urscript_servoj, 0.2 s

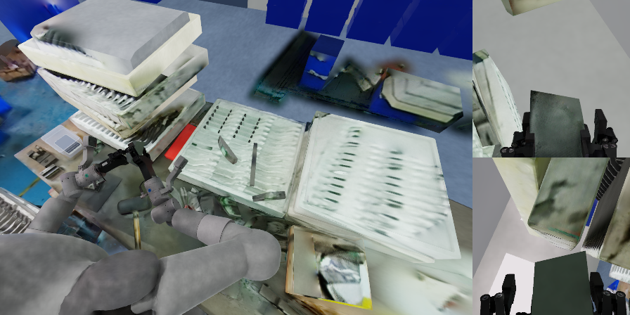R joints 32 51 -81 -114 127 -44 25, 438 -43 292, 83 50 24, 34 -12 -93, 68. L joints -2 7 9 -92 -78 51 -30, 433 -13 278, 41 -87 27, -34 12 93, 40. Camera 30 -406 888, 53 0 -85, 1 -100 1
servoj([0.5559, 0.8922, -1.4192, -1.9915, 2.2213, -0.7627, 0.4449]) # right
rq_move(10) # right
servoj([-0.0290, 0.1249, 0.1588, -1.6115, -1.3643, 0.8907, -0.5158]) # left
rq_move(110) # left

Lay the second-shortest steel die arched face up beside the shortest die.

servoj([0.5566, 0.8943, -1.4214, -1.9941, 2.2222, -0.7628, 0.4371]) # right
rq_move(7) # right
servoj([-0.0305, 0.1243, 0.1603, -1.6094, -1.3622, 0.8861, -0.5254]) # left
rq_move(255) # left
